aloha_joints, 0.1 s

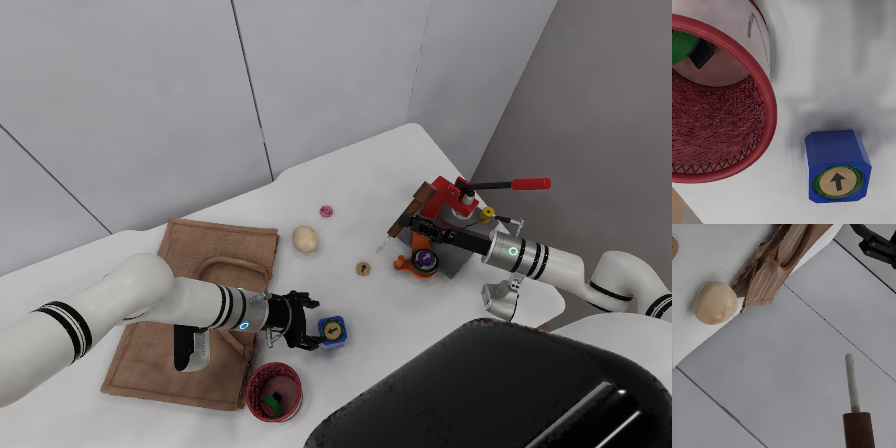R joints -14 97 -108 -71 -23 -57 -87, 346 -198 218, 76 65 -2, -44 52 73, 17. L joints -68 -81 -12 -68 -144 40 91, 291 12 114, -16 -59 -79, 97 -26 0, 58. Camera 103 65 776, 45 -23 -86, -46 -89 0
[-1.181, -1.422, -0.201, -1.190, -2.521, 0.701, 1.595, 0.97, -0.239, 1.690, -1.881, -1.243, -0.407, -1.002, -1.518, 0.28]

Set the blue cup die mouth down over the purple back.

[-1.140, -1.496, -0.204, -1.095, -2.519, 0.715, 1.656, 0.99, -0.239, 1.690, -1.881, -1.243, -0.407, -1.002, -1.518, 0.00]
